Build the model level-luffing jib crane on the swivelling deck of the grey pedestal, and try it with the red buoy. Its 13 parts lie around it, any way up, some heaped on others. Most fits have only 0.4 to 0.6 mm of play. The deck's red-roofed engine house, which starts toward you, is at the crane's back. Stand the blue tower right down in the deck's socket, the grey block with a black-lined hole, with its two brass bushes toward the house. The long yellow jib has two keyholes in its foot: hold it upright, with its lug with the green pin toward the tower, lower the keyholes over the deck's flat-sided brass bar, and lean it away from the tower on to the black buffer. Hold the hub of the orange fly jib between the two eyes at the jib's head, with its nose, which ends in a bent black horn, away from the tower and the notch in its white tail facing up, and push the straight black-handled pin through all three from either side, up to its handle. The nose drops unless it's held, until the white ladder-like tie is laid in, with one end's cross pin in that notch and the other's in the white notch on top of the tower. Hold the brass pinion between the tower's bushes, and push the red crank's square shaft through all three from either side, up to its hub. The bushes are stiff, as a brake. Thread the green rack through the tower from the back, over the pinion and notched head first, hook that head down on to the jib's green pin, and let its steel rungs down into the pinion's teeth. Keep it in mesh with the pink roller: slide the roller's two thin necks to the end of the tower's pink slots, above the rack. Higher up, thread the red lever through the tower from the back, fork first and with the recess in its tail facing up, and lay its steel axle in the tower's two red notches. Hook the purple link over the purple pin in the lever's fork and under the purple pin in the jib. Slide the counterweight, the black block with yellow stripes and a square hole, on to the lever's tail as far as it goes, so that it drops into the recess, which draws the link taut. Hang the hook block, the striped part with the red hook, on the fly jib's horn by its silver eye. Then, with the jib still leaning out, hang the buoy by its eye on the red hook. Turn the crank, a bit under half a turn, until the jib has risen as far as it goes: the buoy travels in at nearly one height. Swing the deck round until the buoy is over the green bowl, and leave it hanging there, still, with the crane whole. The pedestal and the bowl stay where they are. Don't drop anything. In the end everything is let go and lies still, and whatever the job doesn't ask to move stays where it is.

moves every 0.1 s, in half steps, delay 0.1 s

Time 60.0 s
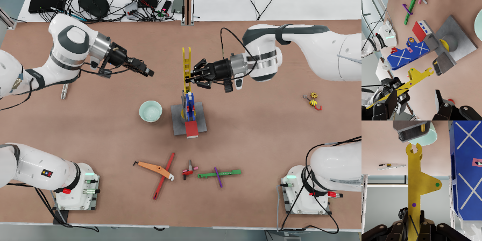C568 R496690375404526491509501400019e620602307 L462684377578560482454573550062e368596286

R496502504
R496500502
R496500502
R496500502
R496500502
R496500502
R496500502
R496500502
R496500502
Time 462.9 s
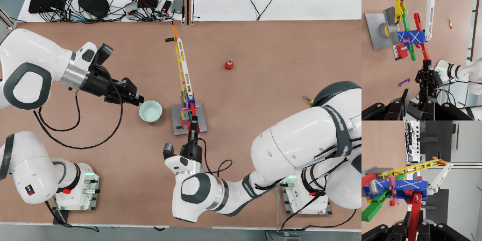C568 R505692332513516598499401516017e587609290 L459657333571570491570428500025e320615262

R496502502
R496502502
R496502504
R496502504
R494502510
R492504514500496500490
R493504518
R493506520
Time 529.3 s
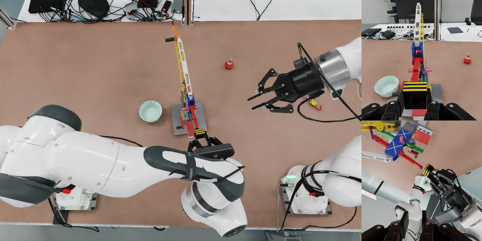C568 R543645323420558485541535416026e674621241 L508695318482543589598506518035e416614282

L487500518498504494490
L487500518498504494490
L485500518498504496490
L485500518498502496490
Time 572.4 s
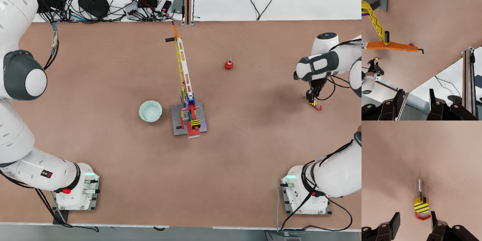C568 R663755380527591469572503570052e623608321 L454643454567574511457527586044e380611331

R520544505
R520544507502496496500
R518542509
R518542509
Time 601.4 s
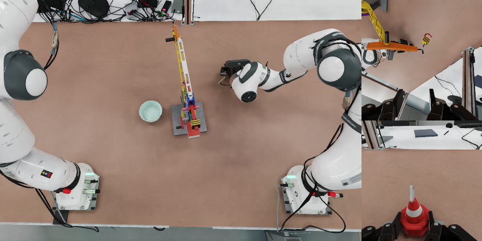C568 R560763444493550586600500508045e618635347 L454643454567574510457527586044e380611331

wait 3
L500504502
R500498502 L500506502500498500500
R500486502 L494526508492492496500
R500474502 L488544514488488490500
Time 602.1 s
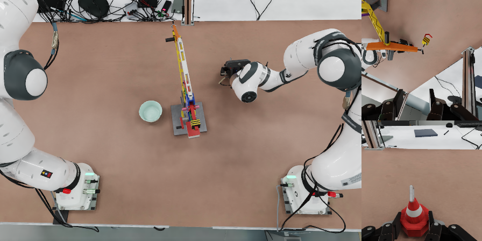C568 R560763444493550586600500508044e619634347 L454643454567574510456528586044e380611331

R500446506500502498490e518472483 L479578525477478483500
R502420512e517458473 L471602533469470477500
R505400534502510488490 L465620535463464473500
R512392552501514478490 L461628535461462473500
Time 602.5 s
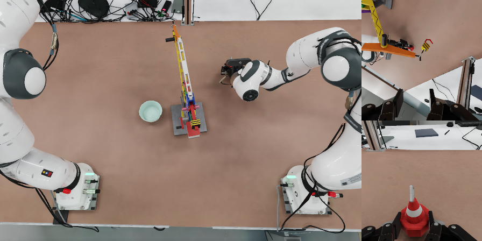C568 R560759444493551585600501508044e620632346 L450654455570571508450540577044e378611332

R510400572497518466490 L465616533463464475500
R505410586493520458490 L469602531467466477500
R495428592483518456490 L477574527475472483500
R491442592477518457490 L485552524484476486500
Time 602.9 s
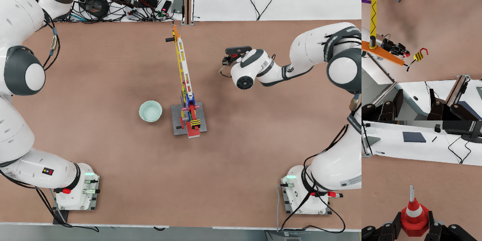C568 R564747451509555583599485499044e619627342 L443672458576564508444559558044e376612334

R482454581467512461490 L493528520490484490500
R476466569459510463490 L501512520496488492500
R460484553451502471490 L503502520498492494500
R443496542445496480490 L505498520500494494500
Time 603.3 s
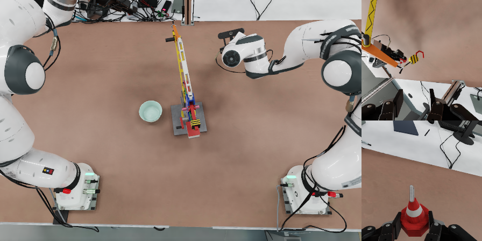C568 R564737459526564572594465497044e615628342 L441678458578562509443564551044e376613335

R423508526442486490490 L505496520500496496500
R410514517438478498490 L505496520502496496500
R394518505436468508490 L503496520502496496500
R384520499436460516490 L503498518
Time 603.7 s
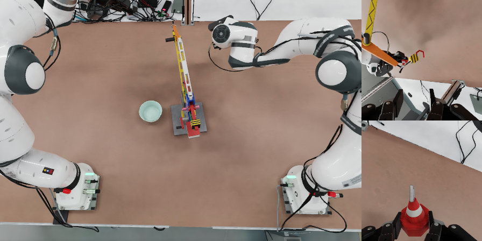C568 R554735459526580555590460515044e613634345 L441678458578562509443565550044e376613335

R368518496439452526490 L502500516
R360518492443446534490 L502502512
R350514492451440543490 L502502510
R346510493457436549490 L500500508
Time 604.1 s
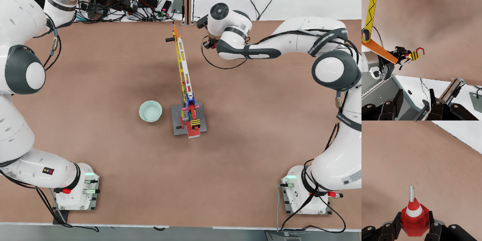C568 R535734456506593536585476547044e613642350 L442678459579561510443566549044e376613335

R348506499468434555490e479610535 L500500506
R348500503476434559490e471614529 L500498504
R354496516492436564490
R357492524502440566490
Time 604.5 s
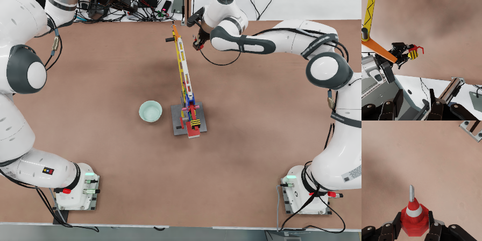C568 R513732453475595519566502575045e612654355 L442678461579561511443566549044e376613336

R371496534512446568490
R385500543518452567490
R406502555528460567490
R420506562536466565490
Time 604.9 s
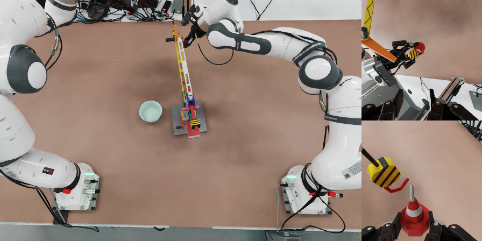C568 R493728454444581514538510592045e610666357 L442678461579561511443565549044e376613336

R438510568542474559490
R452514569544482555490
R470522561541490545490e464586487
R486528554537496537490e472570487
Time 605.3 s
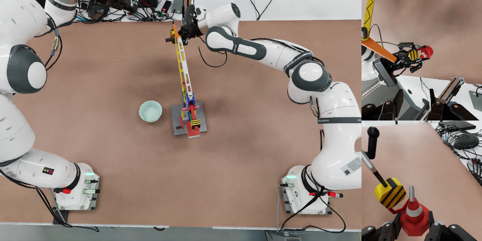C568 R481724460422559519521496598044e607679357 L442678461579561511443565550044e376613336

R501536540527502523490
R511536526516504516490
R515534518508504510490
R516532512502502508490
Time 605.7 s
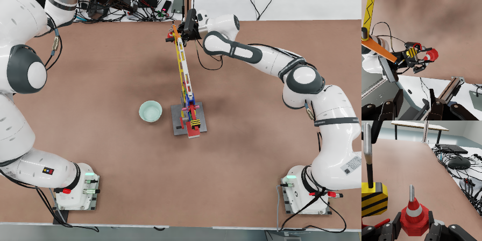C568 R478726464416547527521483596044e605684356 L442678461579561511443565550044e376613336

R516530510500500506490
R518530509498500506490e506510502
R518530509498500506490e506510502
R518530509
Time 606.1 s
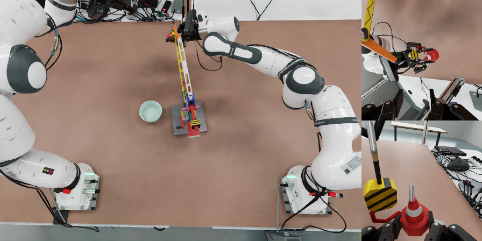C568 R478726464415545527521483596044e605685356 L442678461579561511443565550044e376613336

R516526508
R510518506
R506510504
R502504500
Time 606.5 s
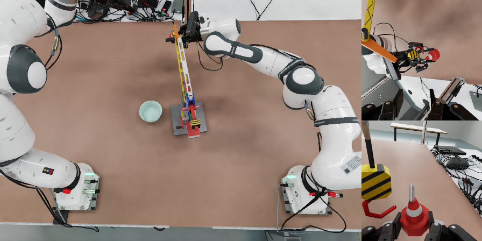C568 R480729465414544527522483596044e606686356 L442678461579561511443565550044e376613336

hold
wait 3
R498498496
R500500496
R502506488
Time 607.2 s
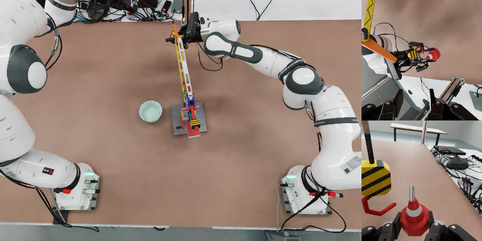C568 R480730465414544527522483596044e606686356 L442678460579561511443565550044e376613336

R503510482498496498490
R505514478
R509516478e524478509
R509514480e522476507
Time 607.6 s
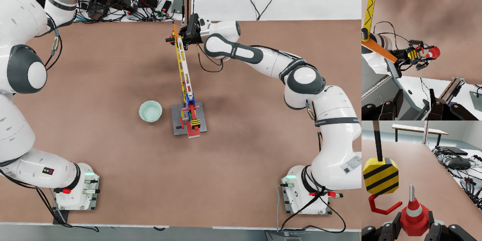C568 R480731463414543526521484596044e608686357 L442678460579561511443565550044e376613336

R509512482
R508504484502498494490
R508498488
R508498488
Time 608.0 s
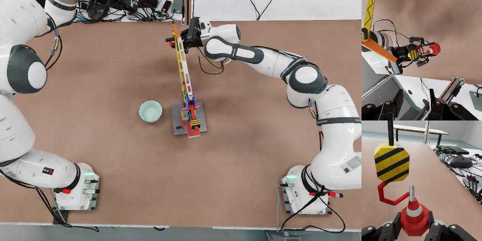C568 R480734461413543526521484597044e610685358 L442678460579561511443565550044e376613336

R508498488
R508500488e512468506
R508500486e512468506
R508500488
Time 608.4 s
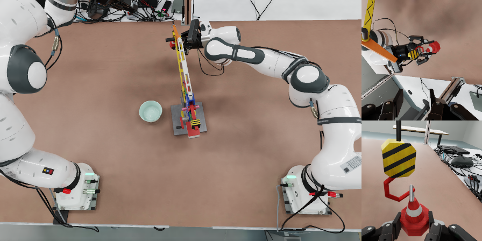C568 R480735459413543526521485597044e611685358 L442678460579561510443565550044e376613336

R510496488
R508496492
R508494494
R508492498
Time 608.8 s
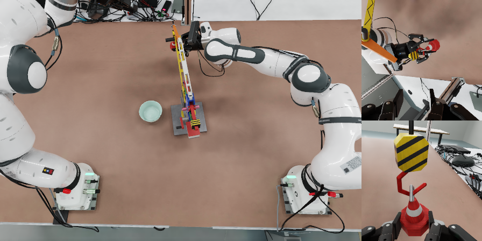C568 R481736458413543526521484597044e612684358 L442678460579561510443565550044e376613336

R506490498
R504488500
R504488500
R504488500
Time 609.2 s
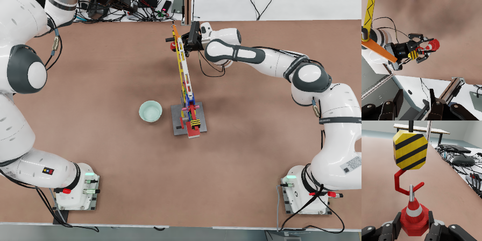C568 R481736457414543526521484597044e613683358 L442678460579561510443565550044e376613336

R502492500
hold
hold
hold
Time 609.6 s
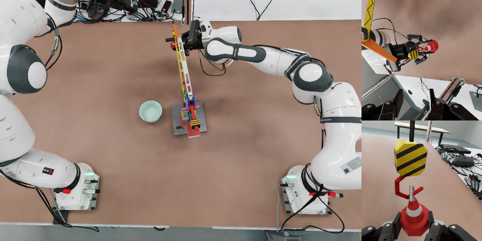C568 R482735457414544526520482596044e613681359 L442678460579561510443565550044e376613336

hold
hold
hold
hold
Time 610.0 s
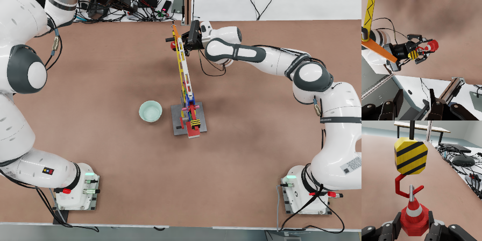C568 R482735457414545526520483596044e613681359 L442678460579561510443565550044e376613336

R500500500498500500490
R500502498
R500504494492498500490
R500508492488498498490
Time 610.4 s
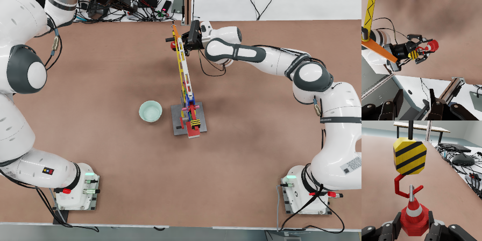C568 R482735457414545526520484597044e613681359 L442678460579561510443565550044e376613336

R502510488484498498490
R502510488484500496490
R504508490484500496490e492478498
R504508490484500496490
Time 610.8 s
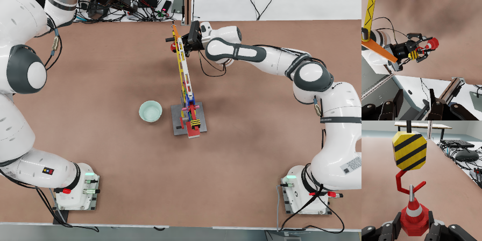C568 R482737455414547522520492598044e613681359 L442678460579561510443565550044e376613336

R500502492490498496490
R498500492494498496490
R496500494
R494500496
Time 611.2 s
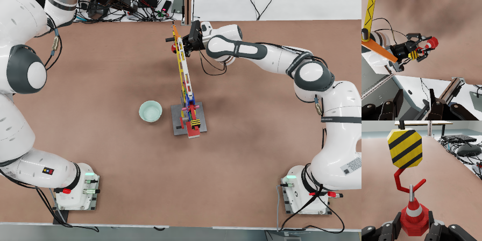C568 R483738455415548519521497598044e613679359 L442678460579561510443565550044e376613336

R494500496
R494500496
R496498498
hold
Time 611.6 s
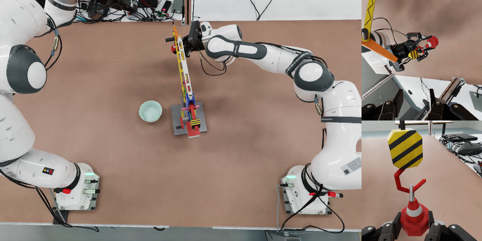C568 R482738454415549519520498598044e613678359 L442678460579561510443565550044e376613336

hold
hold
hold
hold
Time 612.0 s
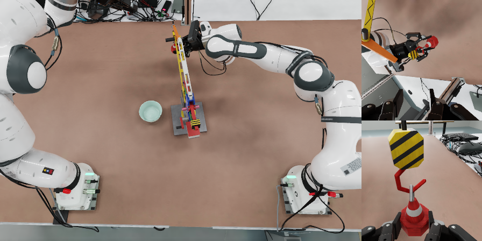C568 R482737454415550519520497598044e613677359 L442678460579561510443565550044e376613336

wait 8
R500500500
R500500498500500500519
R500500498500500500519
R500500498500500500519
R500500498500500500513
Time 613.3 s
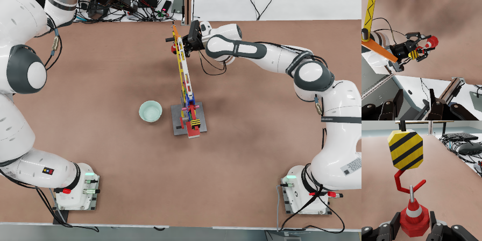C568 R482737454415550519520497598056e613677359 L442678460579561510443565550044e376613336

hold
hold
hold
hold
hold
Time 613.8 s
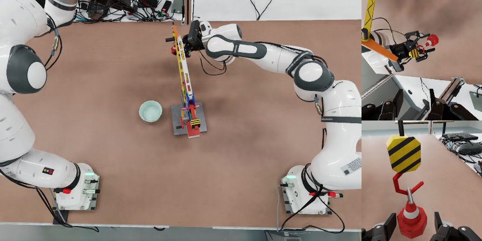C568 R482737454415550519520497598063e613677359 L442678460579561511443565550044e376613336

hold
R502498498 L502500498
R504498498 L504500494498500498500
R512492496 L517498469494502492500
R520488495 L528494447490502486500
R536474491 L549486403483506476500
R550462485 L564480366479508469500
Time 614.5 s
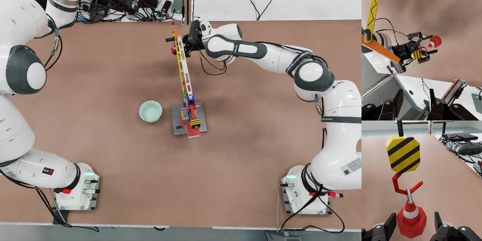C568 R483737454415550519520498598063e614677359 L444678458580559509445568548044e376612334

R557434474502494498500 L573474330475510463500
R559412464504490496500 L572470310473510459500
R554388442506480490500 L566468296473508459500
R548374421505472482500 L560466290473506459500
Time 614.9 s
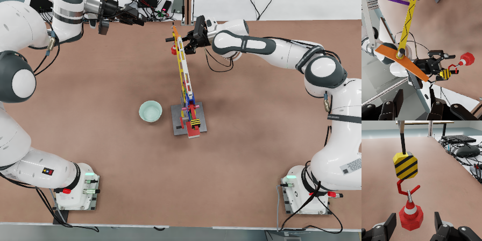C568 R489729454415550518518496598063e621670359 L456676437590544499460582541044e375606325

R553398390507464470500e567354468 L550468286473504459500
R562428370509458460500 L544470285473502459500
R590484355509454452500 L538480287473500459500
R614530351508452446500 L534488289473498459500
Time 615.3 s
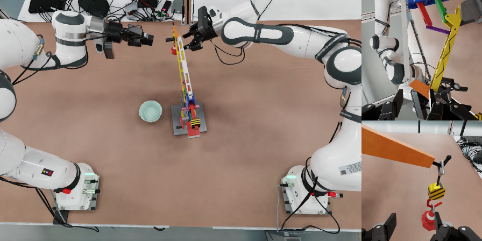C568 R495713440419559504500493600063e630653356 L465673407597524493479594528044e372600310

R650558361508454446500 L532504293473496461500
R672566377511454450500 L530516297473494461500
R691546392511458460500 L528540311475488465500
R697522402511460466500 L527558325477484469500
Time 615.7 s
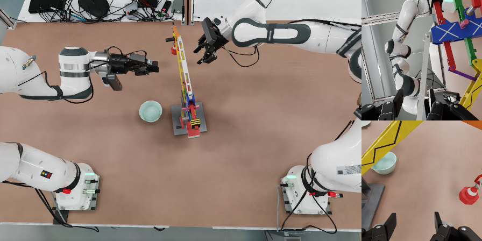C568 R513720420437576488476496597063e639639349 L471677377600504493497599514044e369597297

R693482404511466480500 L530584351481480477500
R687452404514468490500 L532602373483480482500
R665422399516474506500 L535612401488480490500
R645404394517478518500e634432354 L540622423492480496500
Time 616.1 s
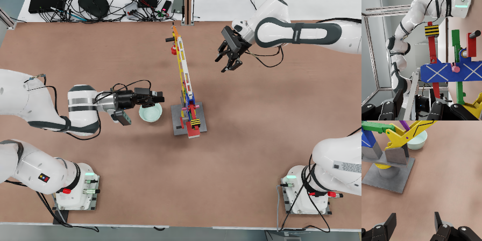C568 R540718408446581480461497592063e655629338 L474692353600495504505600504044e371597294

R603394389519482533500e638460352 L540618445494482502500
R571394388523486543500 L539612455496484504500
R533410397525492547500 L539586471498488502500
R501416410528496553500 L539564479498490500500
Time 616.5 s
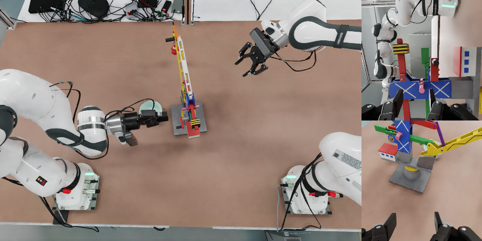C568 R557705392437575480456487589063e674623319 L477711342599500514500600501044e380599302

R480426431526498551500 L542536493500494498500
R472428449521500549500 L546514503500496496500
R473434473517500540500 L544496511500498492500
R480440491515500532500 L540488513500500492500e513512528
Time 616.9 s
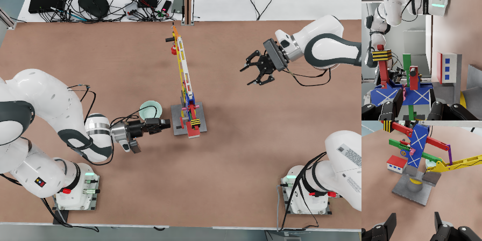C568 R558701380426565485459474587063e686627307 L479719338599503517497600500044e386601307

R484446502515498522500 L534488513500500492500e511510526
R488452510514500516500 L528488515500498492500
R490458514514500514500 L525492521500498494500
R492460514514500512500 L525492519500498494500
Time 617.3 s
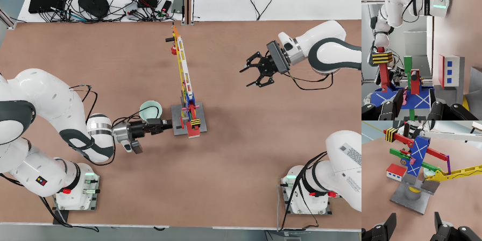C568 R557698378421560485461471587063e691632306 L481719338599502516498600500044e386602308

R494462514514500512500 L523494517500498494500
R494462514514500512500 L516498512
R496466510510500510500 L508500506
R498476506506500508500
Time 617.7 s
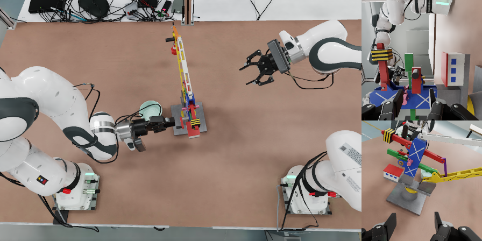C568 R556696379420559488462466586063e691632306 L484718340599501517499600500044e387603310

R500488502 L498496498
L496494498
L496494498
R498504500 L496494498
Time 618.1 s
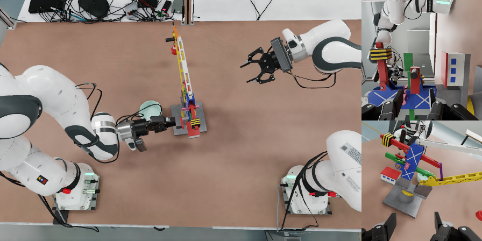C568 R556693380418556489463463585063e693634305 L484718340599500517500600500044e388603311

R500506500 L496494498
R500506502 L496496498
R500506502 L496496498
R500506502 L496496498
R500506502 L496496498
R500506502 L496496498
R500506502 L496496498
R500504504 L496496498
R500504504 L496496498
R500504502 L496494498
R500504502 L496494498
R500504502 L498496500
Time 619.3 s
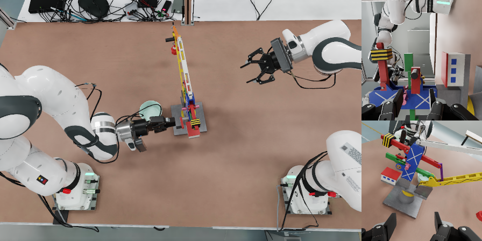C568 R556693379418556489463463585063e693634305 L484718340599500517500600500044e388603311

R500504502
R500502502
R500502504
R500502504
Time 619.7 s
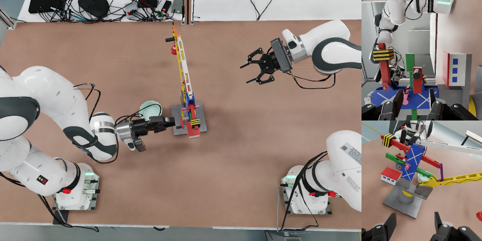C568 R556693379418556488463463585063e693634305 L484717340599499517500600501044e388603310

R502502504
R502502504 L504502502500500500495
R502502504 L508502502500500500495
R502502504 L518502503502500500494
R502502504 L526502505
L534502505
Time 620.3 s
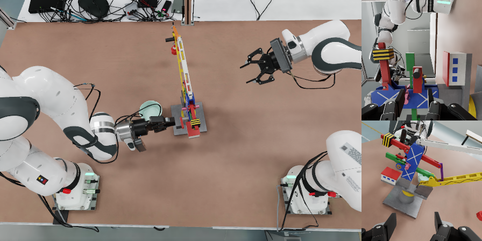C568 R556694379418556489463463585063e693634305 L484717340598499518501600501038e388603310

L532502501
L536506499
L536510499
L538512499
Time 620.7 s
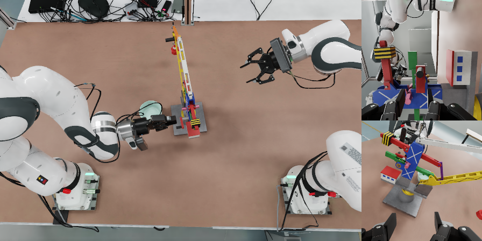C568 R556694380418557489463463585063e692633305 L486716341598498518502600501038e388603310

L538516499
L538518499
L534520497
L530522497
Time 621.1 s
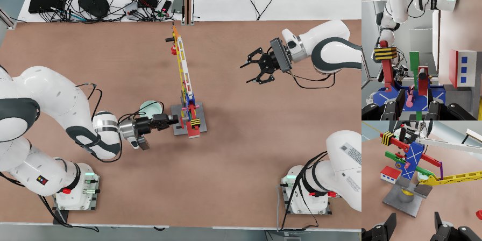C568 R556694380418557489463463585063e692633305 L488715342598497518502600502038e388603310

L528524497
L526524497
L524524497
L524524497
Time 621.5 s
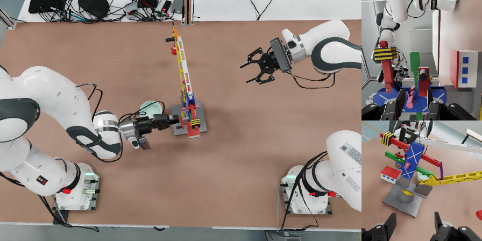C568 R556694380418557489463463585063e692633305 L488715342598497518502600502038e388603310

L522522497498502504462
L516516500500500502462
L510510500500500502464
L502504500502500500482
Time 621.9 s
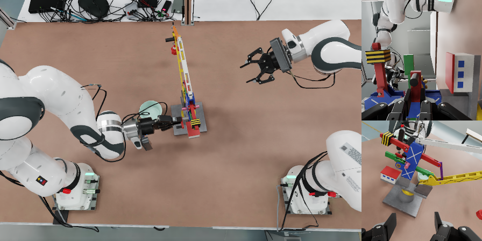C568 R556694380418557489463463585063e692633305 L491717341599499517500600501017e390604311

L500500502502500500484
L500500502502500500484
L500500502500500500484
hold
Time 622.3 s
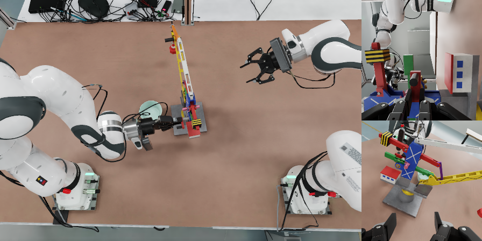C568 R556694380418557489463463585063e692633305 L491718341599499517500600502016e390604312

hold
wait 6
L500500502502500500490
L500500502504500502490
L500502500516500504490
